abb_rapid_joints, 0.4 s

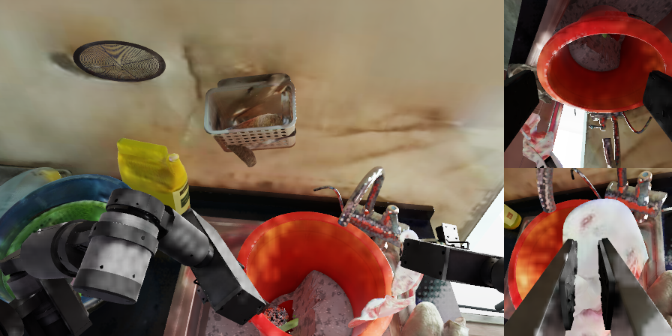R joints 164 -80 60 121 49 -123 -115, 430 -273 469, 65 30 -69, 13 -95 -29, 12. L joints -158 -105 151 -104 -53 107 135, 346 7 443, 23 -40 -89, 81 58 -5, 73. Camera 27 -4 1014, 73 3 -68, 8 -100 4
T_ROB_R: MoveAbsJ [163.5,-79.5,60.0,120.8,48.8,-123.4,-114.6], vmax, fine, tool0;
T_ROB_R: g_MoveTo 11.6;
T_ROB_L: MoveAbsJ [-158.4,-105.2,151.0,-104.2,-53.0,107.1,135.2], vmax, fine, tool0;
T_ROB_L: g_MoveTo 73.4;

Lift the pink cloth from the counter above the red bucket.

T_ROB_R: MoveAbsJ [161.8,-91.9,47.7,117.9,35.6,-117.2,-112.8], vmax, fine, tool0;
T_ROB_R: g_MoveTo 5.6;
T_ROB_L: g_MoveTo 73.6;
